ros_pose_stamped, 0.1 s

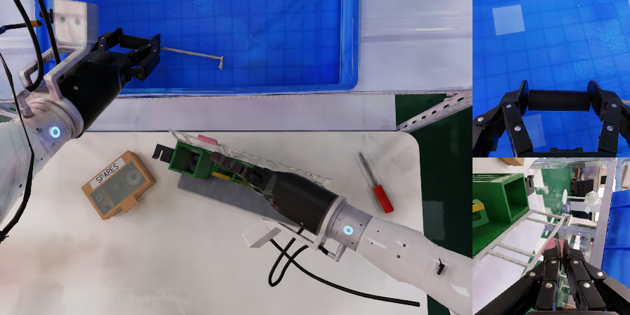R 529 111 260, 40 84 -37, 16 34 93, 0. L 727 243 357, 76 -11 -64, -15 -99 0, 64. Camera 470 4 870, 10 11 -99, 5 -99 -11
right_pose: {position: {x: 0.5293, y: 0.1106, z: 0.2601}, orientation: {x: 0.180, y: 0.808, z: 0.547, w: 0.124}}
right_gripper: {position: 0.0000}
left_pose: {position: {x: 0.7271, y: 0.2431, z: 0.3571}, orientation: {x: 0.903, y: -0.066, z: 0.423, w: 0.031}}
left_gripper: {position: 0.0640}

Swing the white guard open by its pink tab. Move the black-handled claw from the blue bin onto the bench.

right_pose: {position: {x: 0.5280, y: 0.1097, z: 0.2579}, orientation: {x: 0.180, y: 0.810, z: 0.545, w: 0.122}}
left_pose: {position: {x: 0.7272, y: 0.2432, z: 0.3572}, orientation: {x: 0.903, y: -0.066, z: 0.423, w: 0.032}}
left_gripper: {position: 0.0232}
